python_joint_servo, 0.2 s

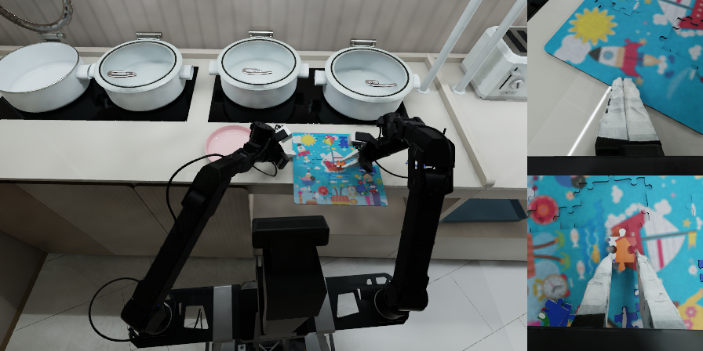R joints -7 130 -102 55 42 -82, 418 -267 43, 15 66 -74, 98 -21 1, 26. L joints -36 152 -119 -1 -27 17, 489 -102 15, 36 -79 -50, -91 -41 -1, 0. Camera -113 44 809, 54 -4 -84, -6 -100 0
right.servo_j([-0.127, 2.268, -1.781, 0.956, 0.733, -1.432])
right.gripper.move(0.026)
left.servo_j([-0.628, 2.644, -2.070, -0.011, -0.464, 0.292])
left.gripper.move(0.000)

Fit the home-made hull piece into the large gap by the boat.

right.servo_j([-0.099, 2.374, -1.954, 1.112, 0.734, -1.551])
right.gripper.move(0.019)
